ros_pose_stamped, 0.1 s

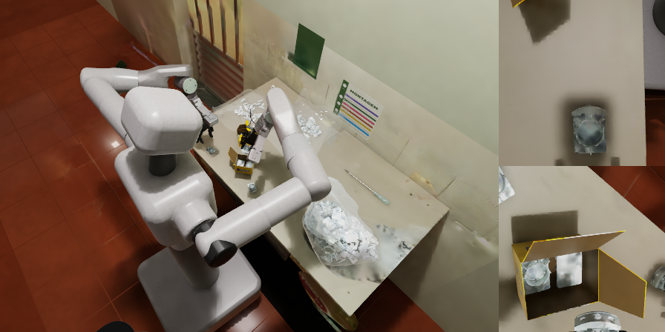R 349 103 142, -25 29 -92, -61 69 39, 26. L 271 297 70, 3 -34 -94, -100 -7 -1, 42. Camera -102 -506 1127, 34 45 -83, 80 -60 1
right_pose: {position: {x: 0.3487, y: 0.1035, z: 0.1416}, orientation: {x: 0.347, y: -0.917, z: -0.185, w: 0.065}}
right_gripper: {position: 0.0255}
left_pose: {position: {x: 0.2706, y: 0.2974, z: 0.0696}, orientation: {x: 0.719, y: -0.673, z: 0.130, w: 0.116}}
left_gripper: {position: 0.0422}

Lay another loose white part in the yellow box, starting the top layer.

right_pose: {position: {x: 0.3438, y: 0.1074, z: 0.1190}, orientation: {x: 0.346, y: -0.917, z: -0.186, w: 0.066}}
right_gripper: {position: 0.0154}
left_pose: {position: {x: 0.2697, y: 0.2846, z: 0.0512}, orientation: {x: 0.719, y: -0.673, z: 0.127, w: 0.119}}
left_gripper: {position: 0.0424}
